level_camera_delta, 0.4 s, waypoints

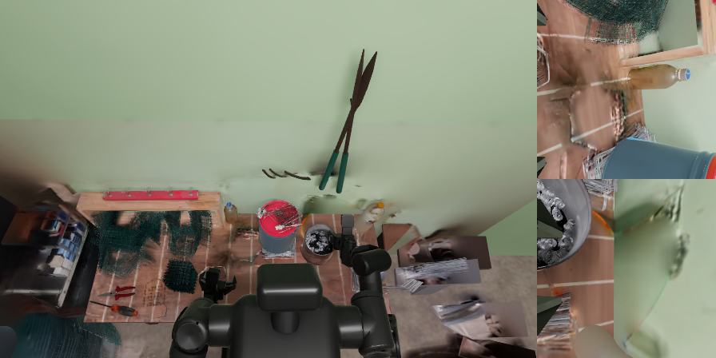R 310 1290 503, 1 77 64, 100 0 -1, 55. L -187 1324 342, 11 61 78, 99 3 -16, 107. Camera 1479, 1 86 52, 100 -1 0

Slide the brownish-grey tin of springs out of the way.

R499550501500499500487
